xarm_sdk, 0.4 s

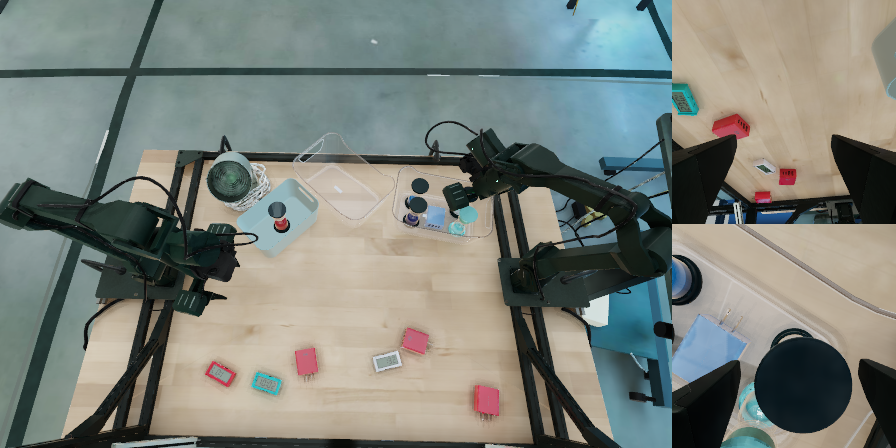R 204 -320 102, 25 11 -96, 38 -93 0, 65. L -53 251 174, -10 -41 -90, 97 -25 0, 69. Camera -262 24 935, 41 0 -91, 2 -100 1
right.set_servo_cartesian([204.4, -320.5, 101.9, -179.7, -15.7, 22.0])
right.set_gripper_position(696)
left.set_servo_cartesian([-52.8, 251.2, 174.4, 179.9, 25.3, 75.5])
left.set_gripper_position(737)

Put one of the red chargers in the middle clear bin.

right.set_servo_cartesian([178.0, -309.7, 149.3, -179.5, -15.0, 25.7])
right.set_gripper_position(701)
left.set_servo_cartesian([-52.6, 251.2, 174.4, 179.8, 25.3, 75.5])
left.set_gripper_position(744)
